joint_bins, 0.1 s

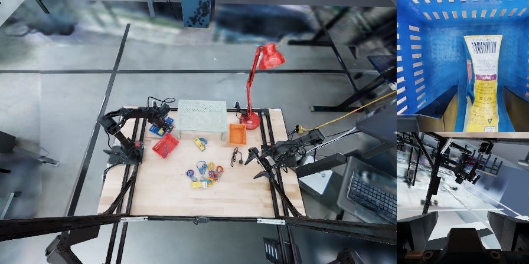R joints 24 5 0 4 -14 -19, -127 -249 198, -59 81 -2, -76 -56 -32, 79. L joints 50 93 44 -32 -2 -14, 205 282 18, 12 -5 -99, -47 -88 -1, 39. Camera -307 26 1043, 43 0 -90, 1 -100 0

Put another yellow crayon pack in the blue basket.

128 128 128 128 128 128 255 128 120 137 110 128 128 125
